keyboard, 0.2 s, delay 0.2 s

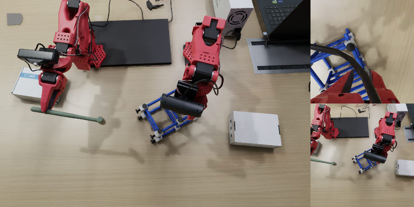R -262 449 159, -15 9 -98, -11 99 11, 11. L 85 498 163, -3 99 -14, 12 -13 -98, 24. Camera 616, 0 94 35, 100 0 0

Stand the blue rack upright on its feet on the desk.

R> x11 L> a14 w7 k1 e23 l3
